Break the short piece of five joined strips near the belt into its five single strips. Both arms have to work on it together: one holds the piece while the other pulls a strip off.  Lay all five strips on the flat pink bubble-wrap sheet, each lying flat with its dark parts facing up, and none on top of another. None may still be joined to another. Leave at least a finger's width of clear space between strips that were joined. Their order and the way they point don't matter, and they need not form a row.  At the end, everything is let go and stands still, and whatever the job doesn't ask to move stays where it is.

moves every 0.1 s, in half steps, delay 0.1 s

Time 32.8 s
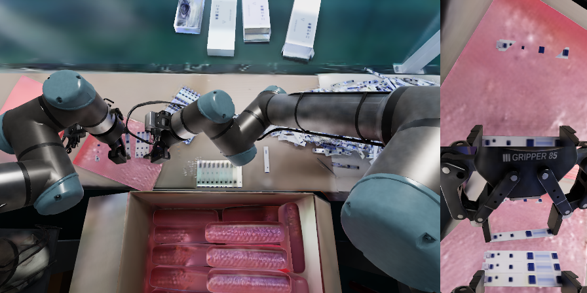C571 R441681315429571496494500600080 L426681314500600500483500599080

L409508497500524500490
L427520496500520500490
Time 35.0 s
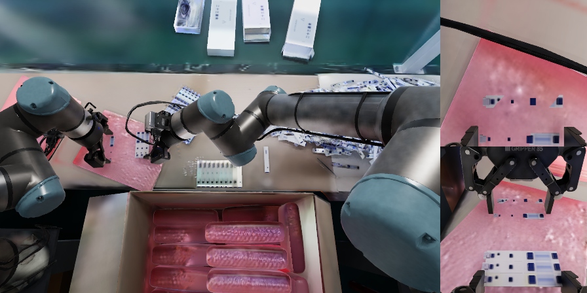C571 R441681315429571496494500600080 L413684313500600500495500600087

L584454505
L600466505
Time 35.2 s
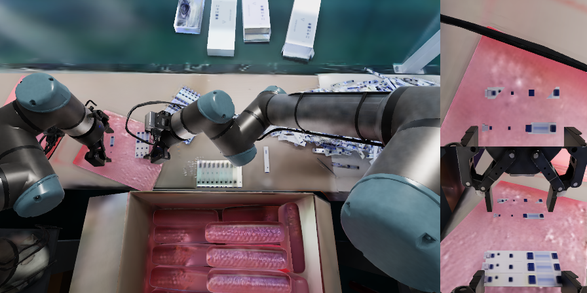C571 R441681315429571496494500600080 L416681314500600500495500600087

L600482505
L596496504
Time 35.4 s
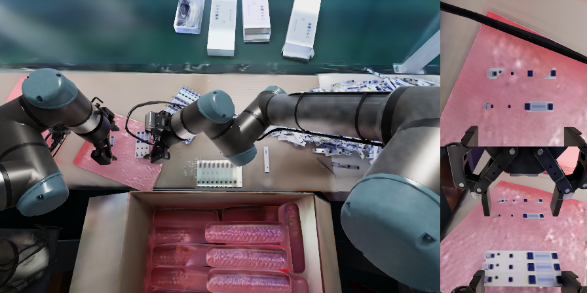C571 R441681315429571496494500600080 L422679314500600500495500600087

L580508504
L566518503
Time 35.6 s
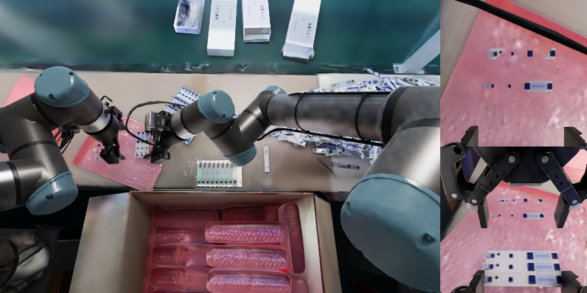C571 R441681315429571496494500600080 L427678314500600500495500600087

L547520503
L533520501
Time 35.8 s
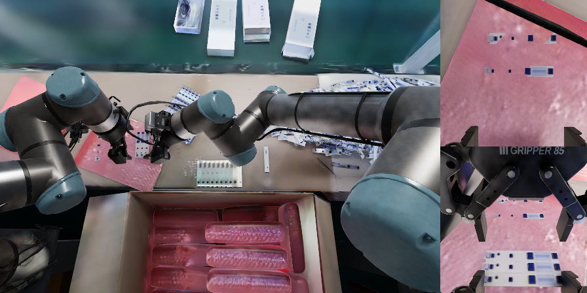C571 R441681315429571496494500600080 L432679314500600500495500600087

L520516501
L512510502
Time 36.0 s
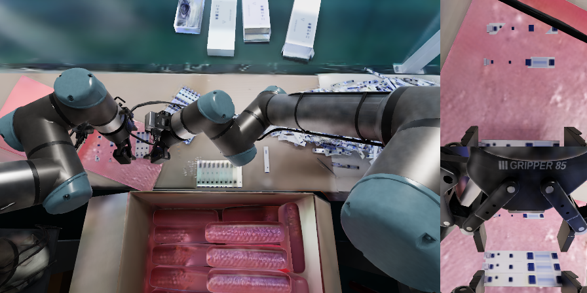C571 R441681315429571496494500600080 L434680315500600500495500600087

L507506501
L504504501
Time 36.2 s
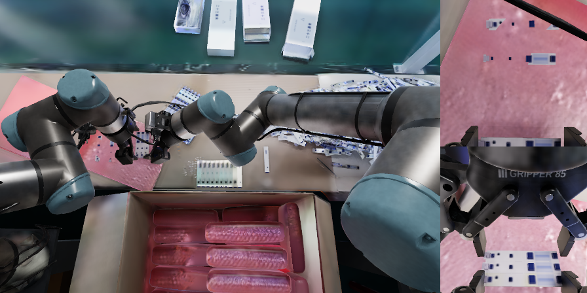C571 R441681315429571496494500600080 L434681315500600500495500600087

hold
hold
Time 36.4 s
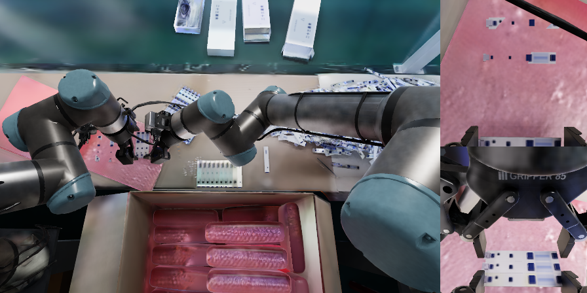C571 R441681315429571496494500600080 L435681315500600500495500600087

hold
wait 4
L500500500500502500482
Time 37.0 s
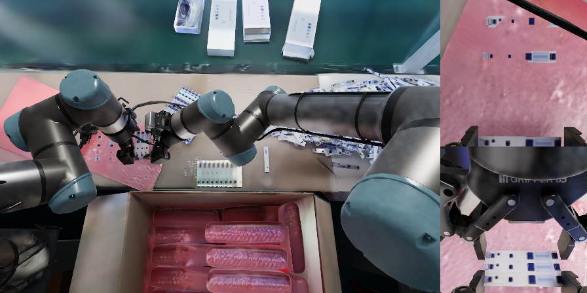C571 R441681315429571496494500600080 L435681315500600500495500600087

L500500500500502500482
L499500502500496500482
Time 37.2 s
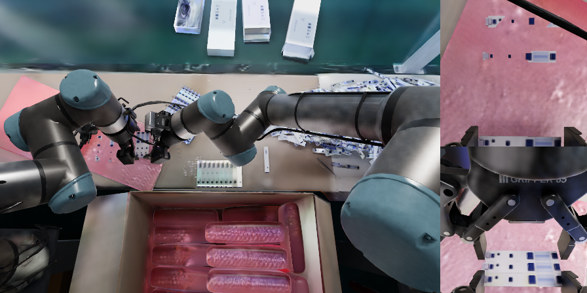C571 R441681315429571496494500600080 L435681315500600500495500600087

L497500503500490500490
L496500505502486501490
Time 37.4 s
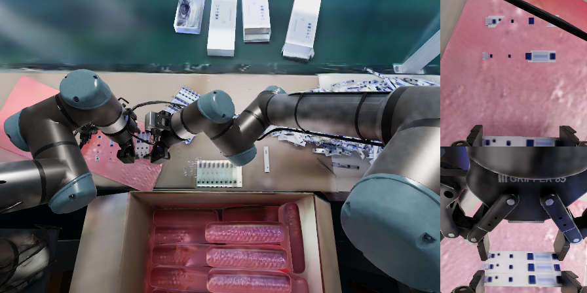C571 R441681315429571496494500600080 L435681315500600500495500600080

L495500503502482501490
L493500502502480501490
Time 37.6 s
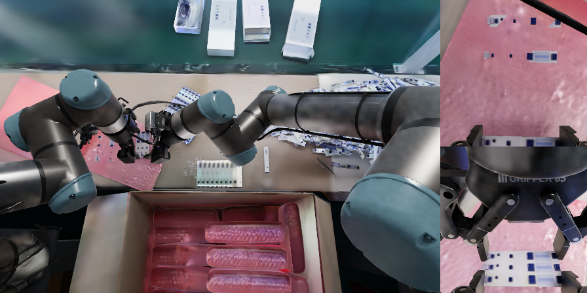C571 R441681315429571496494500600080 L435681315500600500492500600080

L492500501500478500490
L487500497500482500490
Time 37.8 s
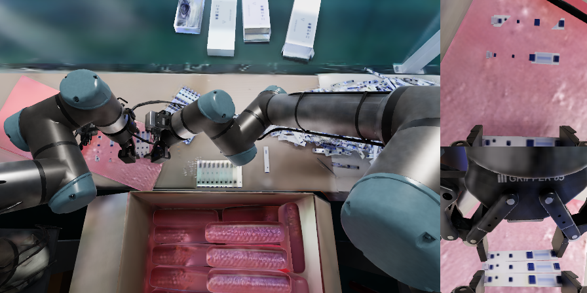C571 R441681315429571496494500600080 L435681315500600500488500599080

R498498496 L483500496500486500490
R498498496 L470498496501494498490
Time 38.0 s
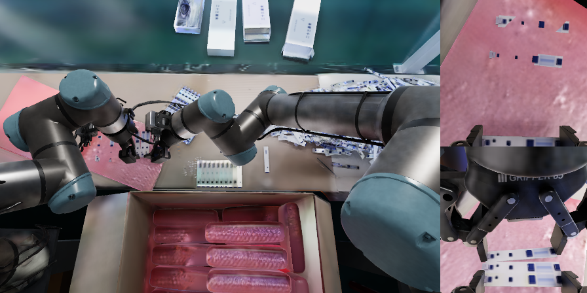C571 R441681315429571496494500600080 L434681315500600500484500599080

L457498495500502500490
L441502495500514500490
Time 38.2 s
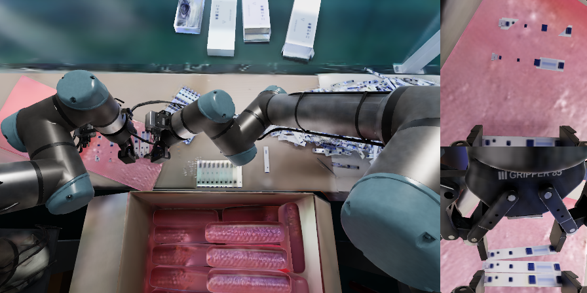C571 R441681315429571496494500600080 L433681314500600500483500599080

L430504496500524500490
L440516497500524500490
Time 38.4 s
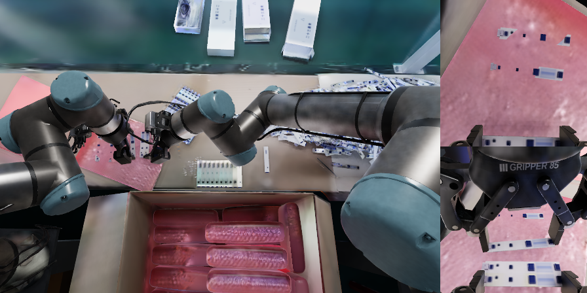C571 R441681315429570496494500600080 L430681314500600500485500599080

L453526497500520500490
L469528497500512500490
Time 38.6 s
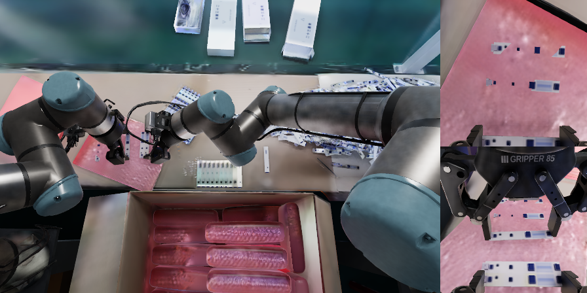C571 R441681315429570496494500600080 L426682314500600500490500600080

L480528499500508500490
L488522498
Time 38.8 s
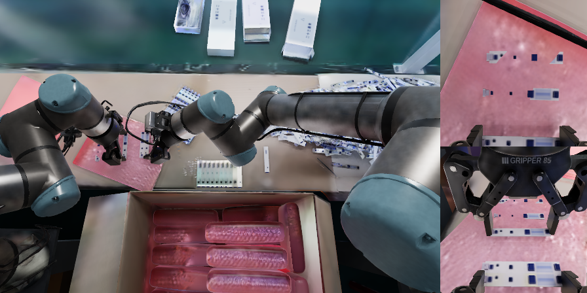C571 R441681315429570496494500600080 L424684314500600500494500600080

L493514499
L496508499
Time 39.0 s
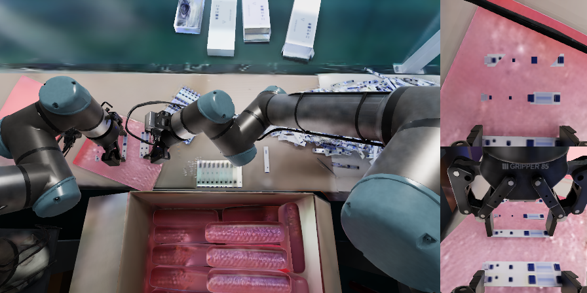C571 R441681315429570496494500600080 L424685314500600500495500600080

L496506499
L496504499
